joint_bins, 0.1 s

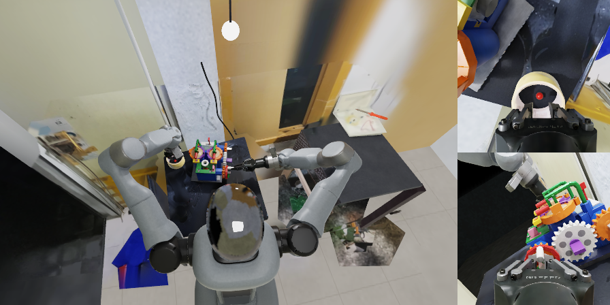R joints -145 -52 60 87 115 19 -57, 453 -34 117, 2 98 -21, 86 -13 -50, 13. L joints 122 66 -47 -87 -12 -14 38, 581 293 66, 23 13 -96, -50 86 0, 29. Camera -173 16 1247, 54 -3 -84, -8 -100 -2

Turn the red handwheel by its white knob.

124 126 129 122 129 128 126 0 128 128 128 128 128 128 128 73
